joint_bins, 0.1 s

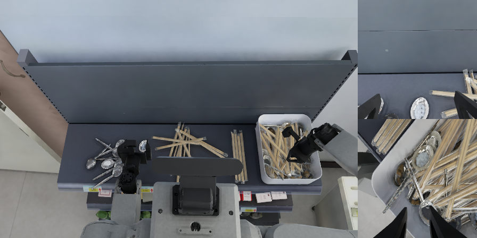R joints -60 -88 86 112 -50 -50 42, 392 -403 158, -5 33 -94, 70 -66 -27, 26. L joints -30 3 2 -127 5 25 0, 455 232 151, 95 -2 -32, -2 -100 2, 89. Camera -48 19 1330, 46 3 -89, 2 -100 -2

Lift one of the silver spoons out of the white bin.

126 132 129 121 146 137 150 73 128 128 128 128 128 128 128 253
